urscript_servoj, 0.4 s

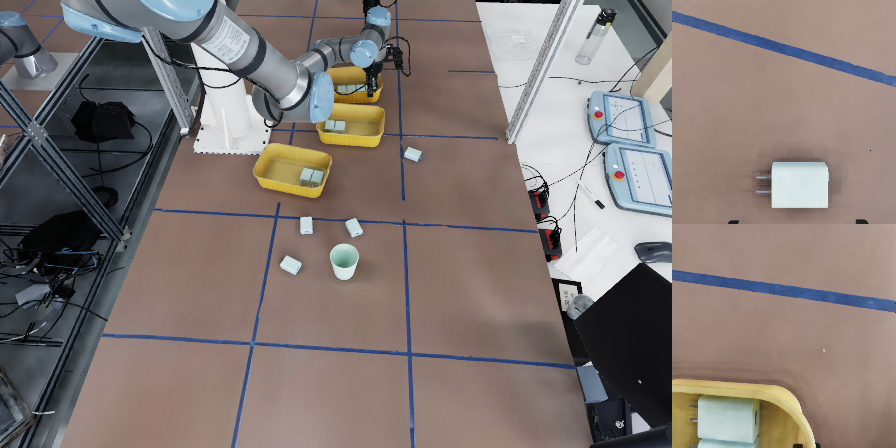R joints 28 -17 46 -72 112 62, 484 160 54, -2 10 -99, 16 -98 -11, 8. L joints -56 -91 -92 -117 -126 -61, 477 581 67, 0 0 -100, 27 -96 0, 78. Camera 440 -1126 1017, -4 57 -82, 100 6 -1
servoj([0.4843, -0.2939, 0.8003, -1.2630, 1.9525, 1.0800]) # right
rq_move(232) # right
servoj([-0.9824, -1.5947, -1.6136, -2.0415, -2.2054, -1.0638]) # left
rq_move(29) # left

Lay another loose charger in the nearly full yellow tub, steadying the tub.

rq_move(254) # right
servoj([-0.9818, -1.6082, -1.5779, -2.0644, -2.2049, -1.0621]) # left
rq_move(30) # left
